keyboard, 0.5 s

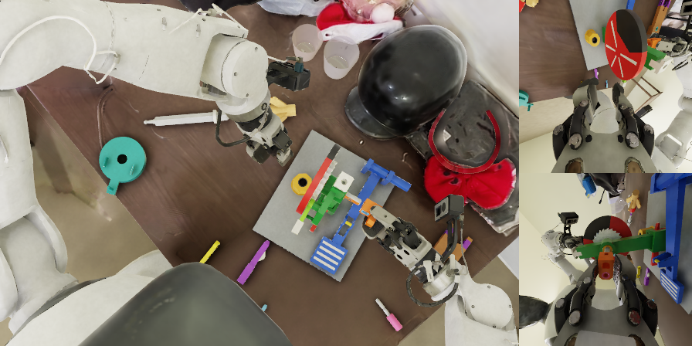R 205 1110 124, -71 4 71, -9 99 -14, 26. L 30 1035 215, 32 88 -35, 76 -46 -46, 23. Camera 1264, 0 98 17, 100 0 0

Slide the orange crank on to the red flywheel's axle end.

R> a8 f1 w5 x26
